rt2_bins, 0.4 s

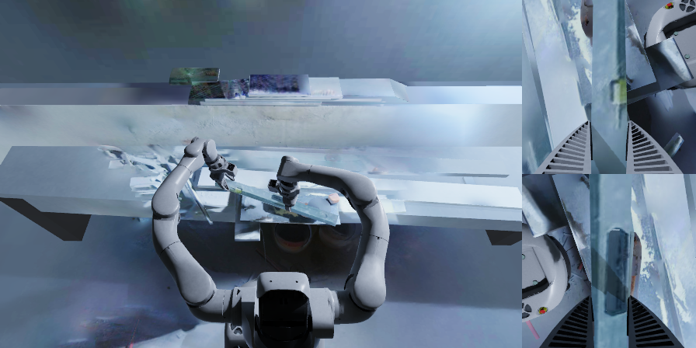R 519 -75 179, 13 -9 -99, 93 -33 16, 49. L 627 226 189, 6 -21 -98, -93 35 -13, 50. Camera -145 35 1451, 55 2 -83, 1 -100 -2

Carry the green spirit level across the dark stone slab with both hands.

0 110 148 108 127 128 116 241 124 144 108 128 128 117 232
